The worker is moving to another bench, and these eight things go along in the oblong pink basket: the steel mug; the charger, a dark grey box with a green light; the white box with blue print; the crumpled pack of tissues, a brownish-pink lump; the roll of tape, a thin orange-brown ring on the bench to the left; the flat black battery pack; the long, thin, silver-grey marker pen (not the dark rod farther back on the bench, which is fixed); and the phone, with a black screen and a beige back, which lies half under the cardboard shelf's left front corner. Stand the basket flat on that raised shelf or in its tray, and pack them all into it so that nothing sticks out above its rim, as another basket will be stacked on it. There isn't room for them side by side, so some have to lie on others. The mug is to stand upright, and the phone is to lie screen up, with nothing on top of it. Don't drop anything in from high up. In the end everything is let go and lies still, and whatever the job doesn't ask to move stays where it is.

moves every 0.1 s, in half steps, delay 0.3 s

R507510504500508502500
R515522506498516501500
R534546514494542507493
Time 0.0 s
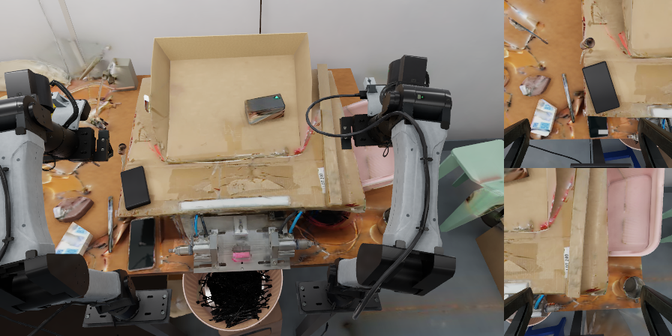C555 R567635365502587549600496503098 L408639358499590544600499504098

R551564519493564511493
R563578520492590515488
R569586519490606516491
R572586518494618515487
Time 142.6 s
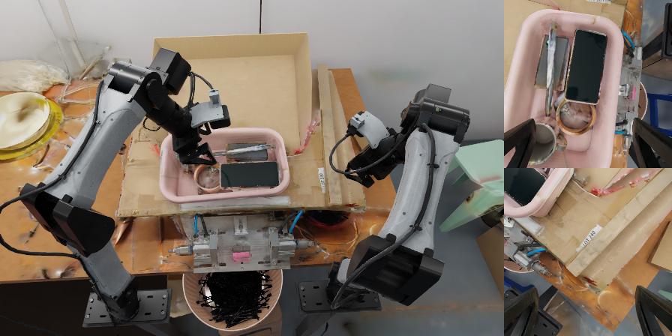C555 R563644353473588539573493568089 L478639363551586509519499402088

L490506506
L491506504
L490506506
L495506505
L495506505
L495506505
L495506505
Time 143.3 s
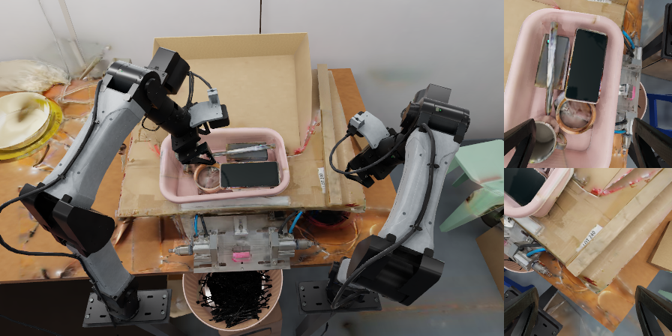C555 R563644353473588539573493568089 L478639363551586509520499402088

L495506505
L495508505
L495508505
L497508505
L497508503
L497508503
L497508503
L497508503
L497508503
L497508503
L497508503
L499508504
L499506504
L500506502
L500506502
L501506504
L499506504
L501506504
L501506504
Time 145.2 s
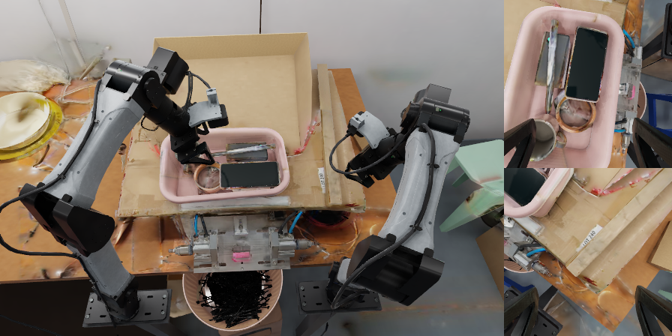C555 R564644353473588539573493568089 L477639363550586509521498402088

L501504504
L501506504
L501504504
L500504502
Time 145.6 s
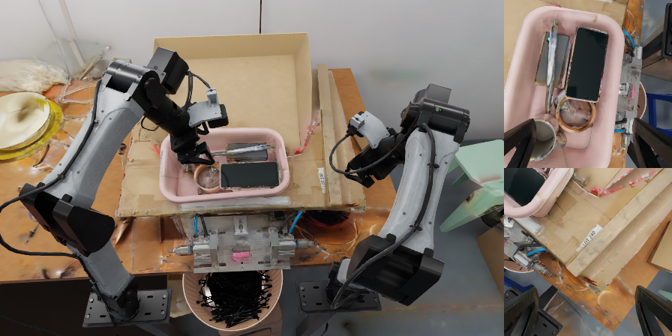C555 R564644353473588539573493568089 L477639363550586509521498402088

L500504502
L500504502
L500504502
L499504504
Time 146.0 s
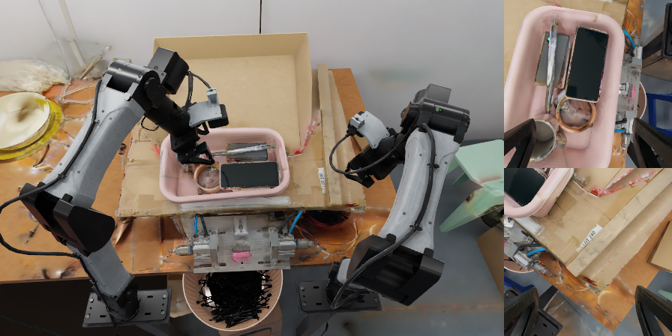C555 R564644353473588539573493568089 L477639363550586509521498402088

done
